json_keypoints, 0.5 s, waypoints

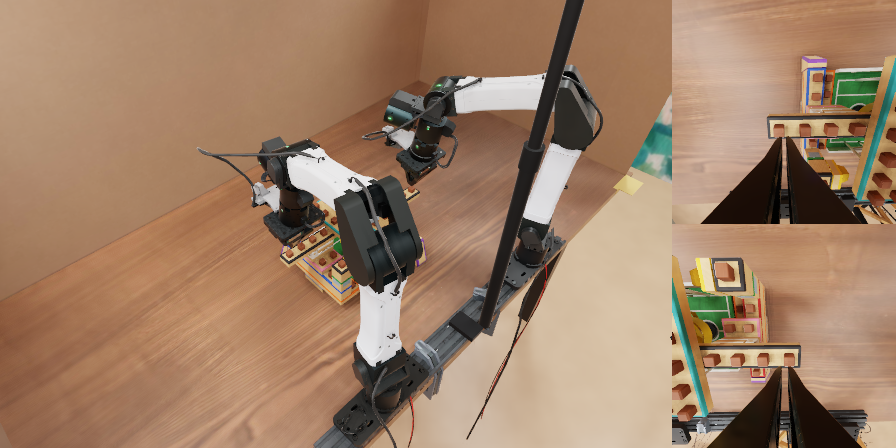R 287 -147 167, 17 -1 -98, -2 -100 0, 7. L 326 193 168, 17 -1 -98, -2 -100 0, 5. Camera -251 601 912, 52 -48 -70, -68 -73 0
{"right": {"points": [266.2, -145.8, 285.0, 287.2, -132.8, 166.7, 286.7, -160.3, 166.8]}, "left": {"points": [304.9, 194.0, 285.9, 325.6, 180.5, 167.8, 326.2, 205.9, 167.7]}}

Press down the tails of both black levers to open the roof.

{"right": {"points": [268.3, -146.6, 274.9, 289.1, -133.7, 156.7, 288.7, -160.0, 156.7]}, "left": {"points": [305.2, 194.2, 275.3, 326.4, 181.3, 157.2, 326.7, 207.0, 157.2]}}
